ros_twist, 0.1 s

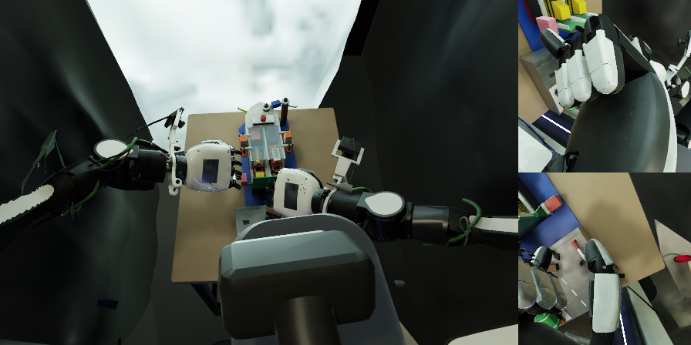R 342 -76 102, -1 -2 -100, -38 -93 2, 44, tips 42 108 67, 46 39 74, 22 75 5, 35 74 -9, 46 75 -28. L 409 122 121, 5 -4 -100, -9 -100 3, 46, tips 38 -109 74, 39 -38 76, 22 -73 14, 35 -74 -2, 50 -73 -16. Camera 22 43 765, 51 -3 -86, -4 -100 1

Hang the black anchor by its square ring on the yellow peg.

right_twist: {linear: {x: 0.026, y: -0.095, z: 0.026}, angular: {x: 0.00, y: 0.00, z: 0.00}}
right_gripper: {position: 0.049}
right_thumb: {thumb_x: 0.000, thumb_y: 0.000, thumb_z: 0.000}
right_index: {index_x: 0.000, index_y: 0.000, index_z: 0.000}
right_middle: {middle_x: 0.000, middle_y: 0.000, middle_z: 0.000}
right_ring: {ring_x: 0.000, ring_y: 0.000, ring_z: 0.000}
right_little: {little_x: 0.000, little_y: 0.000, little_z: 0.000}
left_twist: {linear: {x: -0.044, y: -0.083, z: -0.018}, angular: {x: 0.04, y: -0.09, z: -0.31}}
left_gripper: {position: 0.052}
left_thumb: {thumb_x: 0.000, thumb_y: 0.000, thumb_z: 0.000}
left_index: {index_x: 0.000, index_y: 0.000, index_z: 0.000}
left_middle: {middle_x: 0.000, middle_y: 0.000, middle_z: 0.000}
left_ring: {ring_x: 0.000, ring_y: 0.000, ring_z: 0.000}
left_little: {little_x: 0.000, little_y: 0.000, little_z: 0.000}
